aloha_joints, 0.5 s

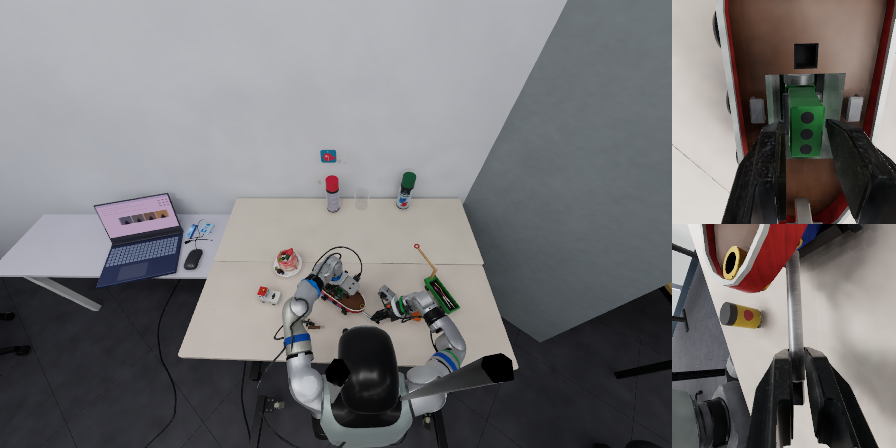R joints -49 -50 36 12 61 65 51, 255 -64 49, -10 81 -58, 58 -43 -69, 9. L joints -104 31 -103 42 -29 -6 -75, 345 65 95, -5 -9 -99, -81 58 -1, 28. Camera -72 47 1008, 63 2 -78, 0 -100 -3
[-1.814, 0.548, -1.794, 0.729, -0.499, -0.111, -1.302, 0.35, -0.848, -0.868, 0.634, 0.213, 1.057, 1.142, 0.886, 0.11]

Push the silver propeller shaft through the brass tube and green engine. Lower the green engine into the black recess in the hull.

[-1.853, 0.565, -1.783, 0.727, -0.518, -0.121, -1.346, 0.35, -0.848, -0.868, 0.634, 0.213, 1.057, 1.142, 0.886, 0.00]
